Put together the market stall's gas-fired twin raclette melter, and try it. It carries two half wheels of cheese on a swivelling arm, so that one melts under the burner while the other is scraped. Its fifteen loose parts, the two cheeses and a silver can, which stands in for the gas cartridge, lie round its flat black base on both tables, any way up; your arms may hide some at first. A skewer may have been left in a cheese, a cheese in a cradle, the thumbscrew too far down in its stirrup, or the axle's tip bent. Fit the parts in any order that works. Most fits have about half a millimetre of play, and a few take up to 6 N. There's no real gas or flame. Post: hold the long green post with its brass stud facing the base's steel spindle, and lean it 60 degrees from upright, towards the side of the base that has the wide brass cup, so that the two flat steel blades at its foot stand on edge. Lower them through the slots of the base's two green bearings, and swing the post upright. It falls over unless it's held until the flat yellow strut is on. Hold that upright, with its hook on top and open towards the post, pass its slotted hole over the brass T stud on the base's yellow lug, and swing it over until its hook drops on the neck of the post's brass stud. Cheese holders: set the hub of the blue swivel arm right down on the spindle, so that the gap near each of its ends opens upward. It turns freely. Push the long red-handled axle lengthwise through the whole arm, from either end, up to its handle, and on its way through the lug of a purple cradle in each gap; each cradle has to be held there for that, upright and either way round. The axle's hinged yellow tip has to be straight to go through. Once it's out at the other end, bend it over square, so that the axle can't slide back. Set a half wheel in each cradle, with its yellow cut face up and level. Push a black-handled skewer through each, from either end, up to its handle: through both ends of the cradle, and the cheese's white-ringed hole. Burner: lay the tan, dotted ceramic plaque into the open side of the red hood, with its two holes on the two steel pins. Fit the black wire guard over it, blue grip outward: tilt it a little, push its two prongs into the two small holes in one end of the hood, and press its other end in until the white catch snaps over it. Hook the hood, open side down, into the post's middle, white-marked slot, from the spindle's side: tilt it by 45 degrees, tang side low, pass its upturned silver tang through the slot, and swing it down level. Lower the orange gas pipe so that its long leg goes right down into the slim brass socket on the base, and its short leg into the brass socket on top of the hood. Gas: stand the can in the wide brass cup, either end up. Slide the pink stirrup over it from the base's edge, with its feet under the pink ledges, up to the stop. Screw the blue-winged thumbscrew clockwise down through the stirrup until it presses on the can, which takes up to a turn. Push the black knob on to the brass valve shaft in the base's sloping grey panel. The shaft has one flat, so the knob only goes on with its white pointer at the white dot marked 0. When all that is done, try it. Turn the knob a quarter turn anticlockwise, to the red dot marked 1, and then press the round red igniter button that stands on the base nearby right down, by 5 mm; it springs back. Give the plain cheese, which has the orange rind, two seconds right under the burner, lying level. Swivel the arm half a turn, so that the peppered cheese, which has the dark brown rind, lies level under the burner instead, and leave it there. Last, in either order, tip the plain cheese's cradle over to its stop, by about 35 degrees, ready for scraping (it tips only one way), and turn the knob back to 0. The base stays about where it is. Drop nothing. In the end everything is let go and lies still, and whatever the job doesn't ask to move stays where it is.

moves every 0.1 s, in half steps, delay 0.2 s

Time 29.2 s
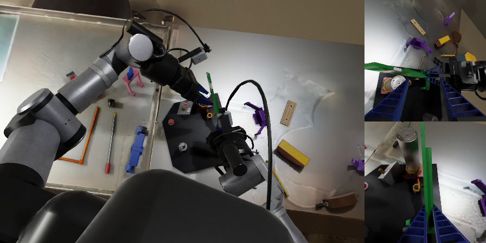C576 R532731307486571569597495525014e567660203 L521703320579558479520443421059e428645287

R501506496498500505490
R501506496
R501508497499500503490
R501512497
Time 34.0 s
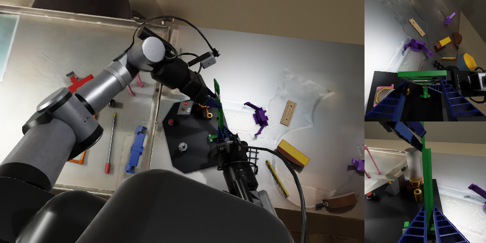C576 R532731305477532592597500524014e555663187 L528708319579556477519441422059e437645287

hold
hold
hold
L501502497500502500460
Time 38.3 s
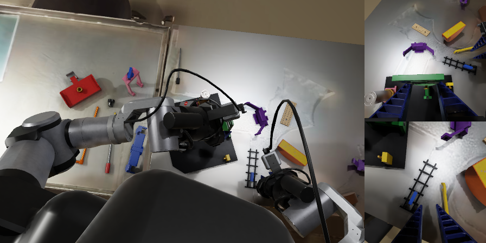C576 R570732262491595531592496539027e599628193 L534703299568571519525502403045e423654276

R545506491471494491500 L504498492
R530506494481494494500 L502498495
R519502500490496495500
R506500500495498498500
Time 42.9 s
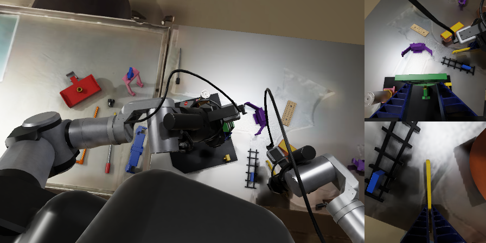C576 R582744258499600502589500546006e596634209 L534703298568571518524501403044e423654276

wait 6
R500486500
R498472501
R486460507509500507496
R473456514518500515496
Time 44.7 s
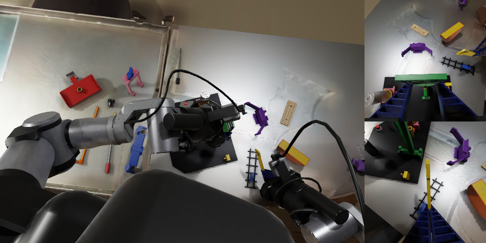C576 R561721267467576556589504546005e600622182 L534703298568571518524501403044e423654276

R434478518552516522496
R437490520553518520496
R439512519551520518496
R438530517548520517496
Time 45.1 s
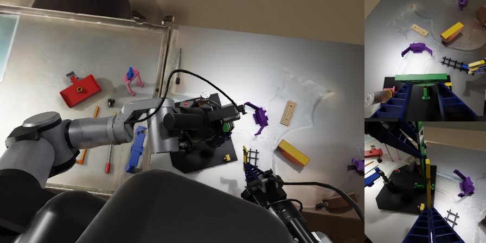C576 R547713272462545581591502541005e590632169 L534703298568571518524501403044e423654276

R447542512538516512496
R457548511530514507496
R484554508516508503496
R502560506504502501496
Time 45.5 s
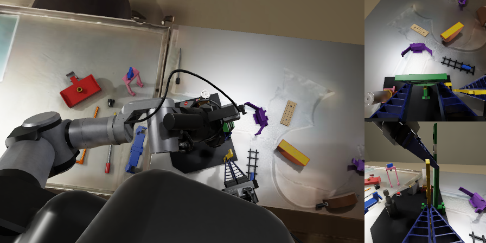C576 R533716277473504596596500527005e567654172 L534702298568571518524501403044e423654276

R512544504
R503530503
R503516501
R499504503
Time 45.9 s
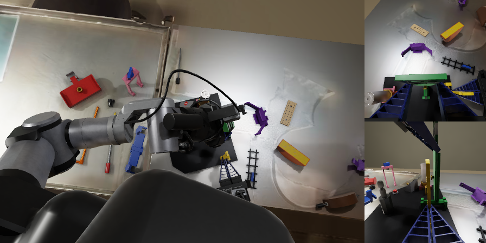C576 R533726278475499597597500525005e558662182 L534702298568571518524501403044e423654276

hold
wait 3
R498500501498498501496
R501500502
R505500502
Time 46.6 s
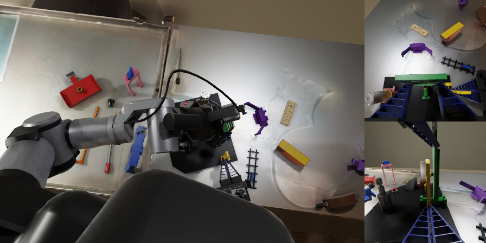C576 R533727279475499597597500525005e557662184 L534702298568571518524501403044e423654276

R507500502
R510500503
R511500502
R511500502
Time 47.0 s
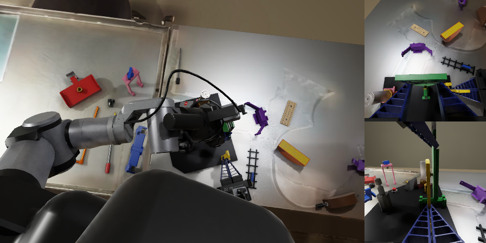C576 R534727279474499597597500526005e558662184 L534702298568571518524501403044e423654276

R514502504
R516502503
R518502502
R500500500500500500496
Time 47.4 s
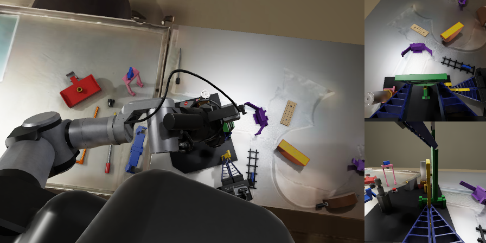C576 R534727279473499596596501527005e558662185 L534702298568571518524501403044e423654276

hold
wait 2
R499500498
R495500498
R492502496499502498496
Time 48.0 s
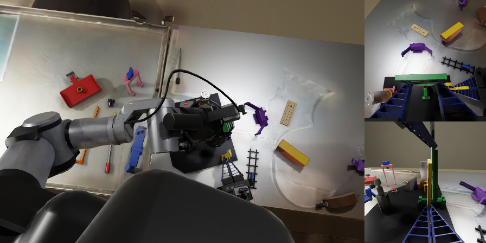C576 R534727279473499596596501527005e558662185 L534702298568571518524501403044e423654276

R492502494
R497500497
hold
hold
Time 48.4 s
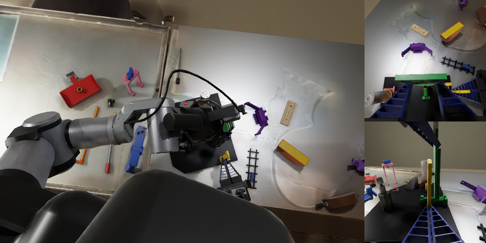C576 R533727278474500596596500526005e558662184 L534702298568571518524501403044e423654276

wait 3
R500500500501502497496
R501500502501500496496
R504502501501500496496
R507502502
R507500502
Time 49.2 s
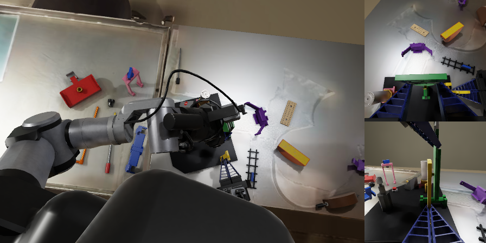C576 R533727279474500597597498526005e557662184 L534702298568571518524501403044e423654276

R507500502
R509500501
R511500502
R510500503
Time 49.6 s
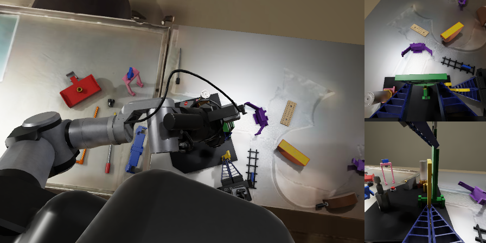C576 R534727279475500597597497525005e558662184 L534702298568571518524501403044e423654276

R510500503
R507500502
R507500502
R507500502
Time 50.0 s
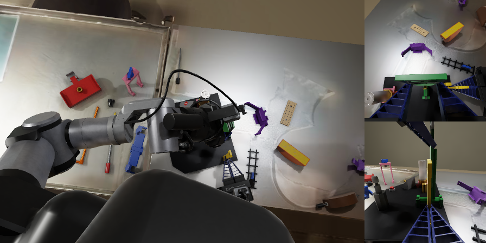C576 R535727279474500597597497526005e558662185 L534702298568571518524501403044e423654276

R507500502
R505500502
hold
hold
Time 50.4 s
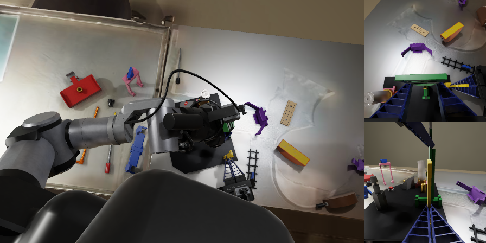C576 R536727279474500597597497526005e559662184 L534702298568571518524501403044e423654276

hold
R501500502496500499504
R499502504490502501500
R498502505485502499500
R496502506482502496500
R495502504481502494500
R495502504483500493500
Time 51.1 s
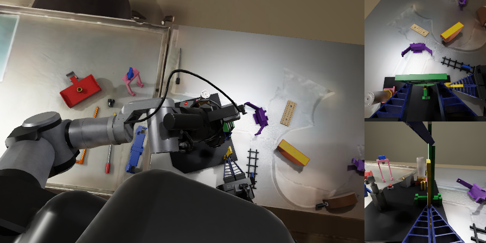C576 R536728281475508597597498525005e561660180 L534702298568571518524501403044e423654276

R495502504483500493500
R493502504481502494500
R494502502484502495500
R494502502488500496500
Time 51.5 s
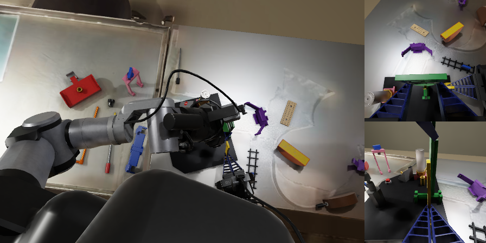C576 R535728282477522595597496525005e563657174 L534702298568571518524501403044e423654276

R496500499493500498500
R497500497
R497500497
R495500498
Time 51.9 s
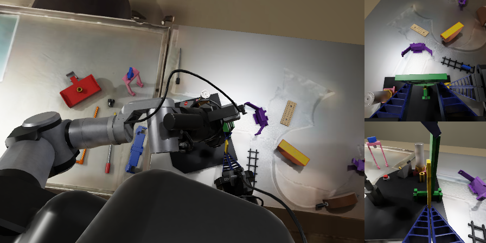C576 R535729283478530593597496524005e562656171 L534702298568571518524501403044e423654276

R495500498
R497500497
R497500497
R495500498
R495500498
R497500497
R497500497
R495500498
R495500498
R497500497
R497500497
R495500498
R495500498
R497500497
R497500497
R495500498
R495500498
R497500497
R497500497
R495500498
R495500498
R496502499494500500508
R494502502489500498500
R493504504482500496500
R493504504477500495500
R496504506478500499500
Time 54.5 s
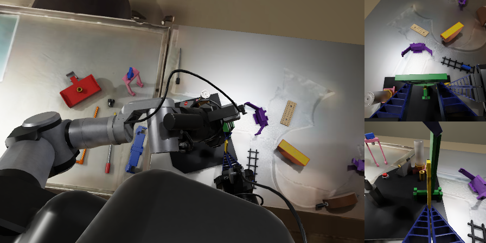C576 R535729283479536591597495524005e561656170 L534702298568571518524501403044e423654276

R499504504480500503500
R501502504484500503500
R504502505487500505500
R502504506492500503500
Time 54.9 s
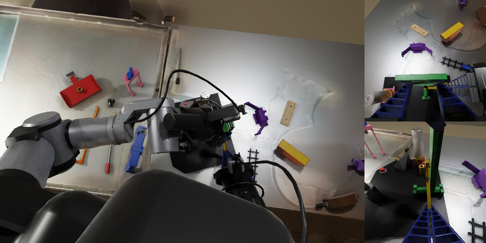C576 R535730284479549584597499525005e556657169 L534702298568571518524501403044e423654276

R501504508
R499506509
R499506509
R500506506
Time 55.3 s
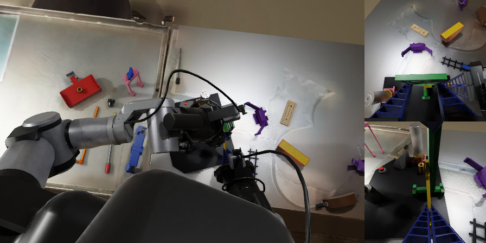C576 R535731286478553582597502525005e556658170 L534702298568571518524501403044e423654276

R500506506
R499504504
hold
hold
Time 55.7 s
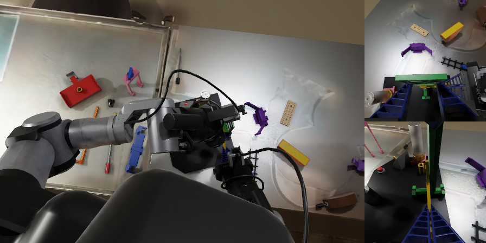C576 R534732287478553582597502525005e556658172 L534703298568571518524501403044e423654276

hold
R501500502500500500514 L501500502500500500514
R500500500500500500508 L501500502500500500509
R500500500 L501500502500500500507
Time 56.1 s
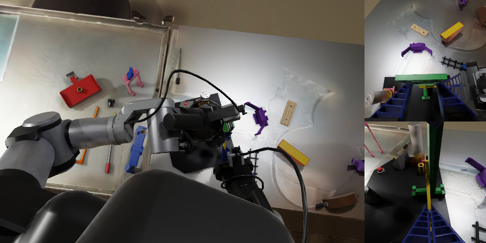C576 R534732287478553582597502525008e556659172 L534703298568571518524501403045e423654276

hold
hold
hold
hold
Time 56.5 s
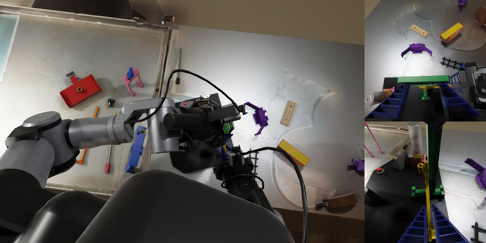C576 R535732287478553582597502525014e556658171 L534702298569570518524501403053e423654276

R502494487 L489492499
R505488477 L482484496
R509480465 L469468490
R510472456 L457458487
R507478464 L449480494502504506500
R503484478 L444508498502508512500
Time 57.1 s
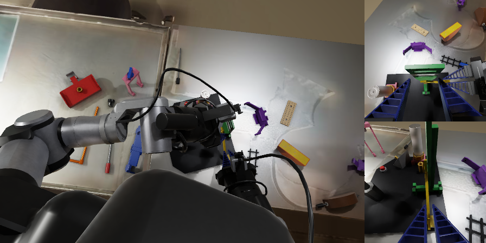C576 R536730283478553582597501525014e557656168 L531699297568571518524501403053e420653277

R501490491 L421534504502512523500
R499498498 L405550507503516528500
R499500498 L396556511502518531500e455470505
L389562511500518532500e458472502
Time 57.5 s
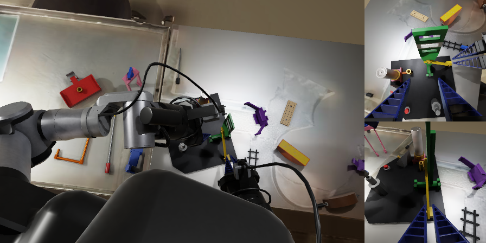C576 R537726278478553582597501525014e559653163 L515701297561578514517505402053e410646280

L381566518501516534500
L380566514499518534500
L384564513498520532500
L384564514498520532500
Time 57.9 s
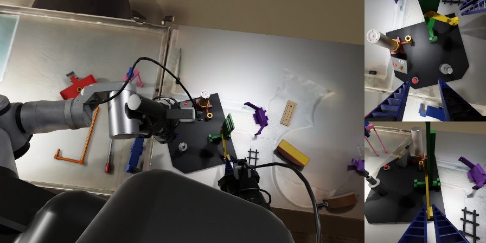C576 R537726278478553582597502525014e559653163 L492713299543590507500508400053e402639281

L396558512495518529500
L407550511496514525500
L425540511496510520500
L439532506495510516500
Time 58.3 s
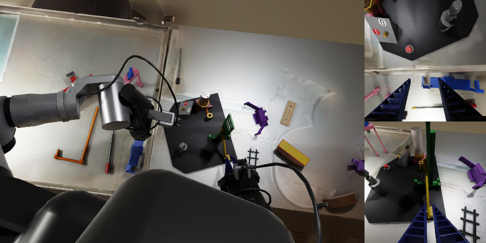C576 R537727278478553582597502525014e559653163 L471725302524597500484504401053e398635283

L460520505498506511500
L469514502501502508500
L484508501
L489506499
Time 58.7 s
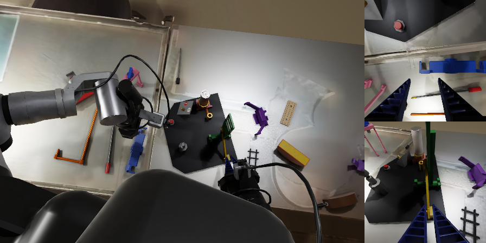C576 R537726278478553582597502525014e559653163 L461730303515599497478501402053e398633283

L493504498
L495504498
L495504498
L495504498
L495502498
L495502498
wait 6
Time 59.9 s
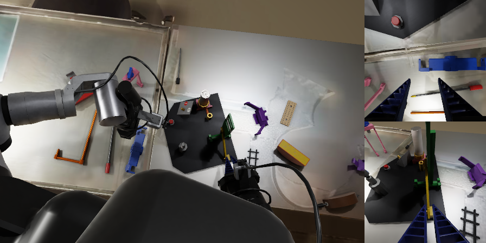C576 R537726278478553582597502525013e559653163 L459731303514599498477501403053e397634283

hold
L500510500500500500482
L502520499500500500482
L506530498499500498491
L506534500
L504534499
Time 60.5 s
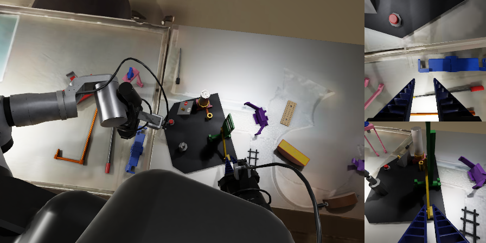C576 R537726278478553582597502525013e559653163 L459733303513599498477501403036e398635283

L504532499
L504526499
L503520501
L503512501
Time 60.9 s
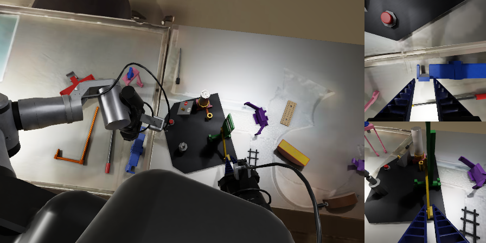C576 R537726278478553582597502525013e559653163 L460740303514599497478501403036e400638281

L502504499
hold
hold
hold
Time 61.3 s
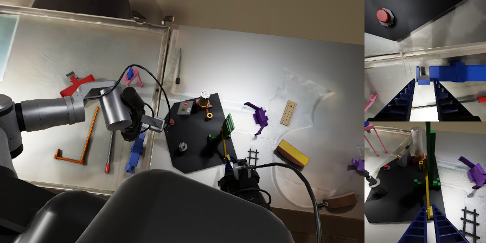C576 R537726278478553582597502525013e559653163 L460742303514599497478501403036e401639281

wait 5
L501500502500502500464
L500500500500502500464
L499500503500500500479
L499500503500498500480
L499500503500498500480
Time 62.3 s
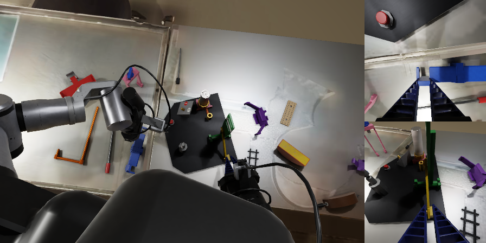C576 R537726278478553582597502525013e559653163 L460742303514599497477501403020e401639281

L499500503500500500480
hold
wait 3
R492490503498500501534 L499486503
R487478506497498503534 L498472501
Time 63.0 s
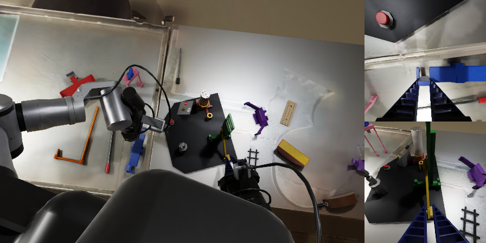C576 R537726278478553582597502525013e559653163 L461742303514599497477500403020e401639281

R474452515495496510521 L506446500507496489490
R462432519493494515500 L513426502516492480490
R445408530495488521500 L516412499526490466490
R435398531493484523500 L523404494533488455490
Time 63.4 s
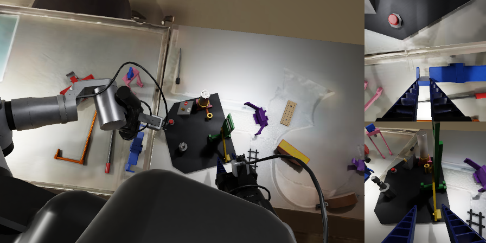C576 R532720279473555579596509527047e559653163 L460734304518598502480506402020e395635280

R426396536494476525500 L517402488532488453490
R422400537495470529500 L519400487532488451490
R420412538498462530500 L518400490532488451490
R418422537500456530500 L515400488530488452490
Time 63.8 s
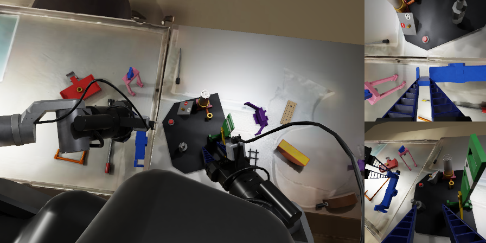C576 R517700285451553570587530538048e567654173 L463715305546584529496534406020e378625265

R431444532502458525500 L512402492529486450490
R438458530503460522500e506504597 L511402496529486450490
R451476523504468518500 L506406500528486452490
R464482523505474515500 L503410503527488455490
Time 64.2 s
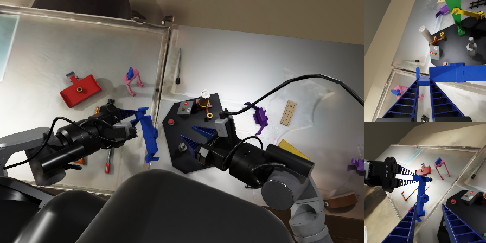C576 R499684291422538550562547563048e578654195 L467694304569552550520553418020e371624239

R477492514501482510500 L498434505522490465490
R485496512501490504500 L499448504518492473490
R493498504 L499464503511496482490
L499480503507498489490
